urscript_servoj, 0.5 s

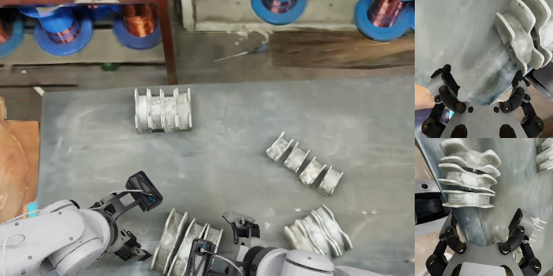R joints -20 -47 15 -131 -37 1 68, 328 5 64, 33 51 -80, 94 -15 30, 121. L joints 135 29 -130 -128 -7 11 -46, 345 196 49, 23 -22 -95, -73 -68 -2, 120. Camera 186 26 1081, 33 3 -94, 8 -100 0
servoj([-0.3426, -0.8208, 0.2579, -2.2917, -0.6437, 0.0109, 1.1927]) # right
rq_move(0) # right
servoj([2.3525, 0.5077, -2.2682, -2.2412, -0.1232, 0.1847, -0.8008]) # left
rq_move(1) # left

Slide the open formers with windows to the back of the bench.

servoj([-0.3053, -0.9068, 0.1981, -2.2284, -0.6557, 0.0509, 1.1828]) # right
servoj([2.4014, 0.5808, -2.3035, -2.2600, -0.1558, 0.2591, -0.7616]) # left
rq_move(0) # left
